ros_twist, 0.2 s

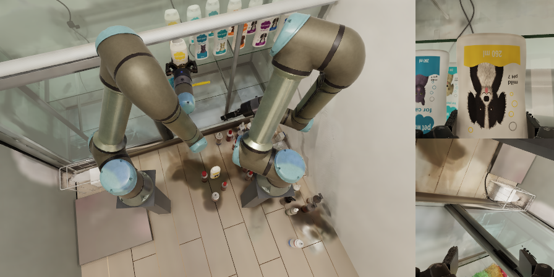R 371 -131 632, 7 79 -61, -54 55 64, 69. L 550 80 887, 98 8 -19, -8 100 0, 71. Camera -210 6 1642, 41 -3 -91, -7 -100 0

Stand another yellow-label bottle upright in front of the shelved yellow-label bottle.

right_twist: {linear: {x: 0.000, y: 0.000, z: 0.000}, angular: {x: 0.00, y: 0.00, z: 0.00}}
right_gripper: {position: 0.068}
left_twist: {linear: {x: 0.054, y: -0.006, z: -0.009}, angular: {x: 0.00, y: 0.00, z: 0.00}}
left_gripper: {position: 0.031}
